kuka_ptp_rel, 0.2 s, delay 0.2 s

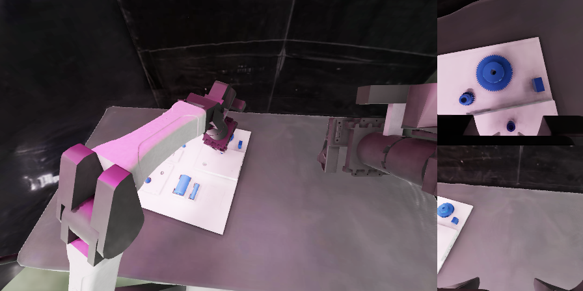R joints 1 72 70 -42 0 0, 330 -247 215, 73 1 -69, 1 -100 0, 74. L joints -27 131 114 -47 0 0, 458 22 54, 39 -20 -90, -45 -89 0, 23. Camera 117 -6 566, 57 5 -82, 4 -100 -3

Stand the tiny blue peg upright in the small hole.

L: PTP_REL {A1 -0.04, A2 0.48, A3 0.43, A4 -0.04, A5 -0.01, A6 -0.06}
L: GRIP(23.0)
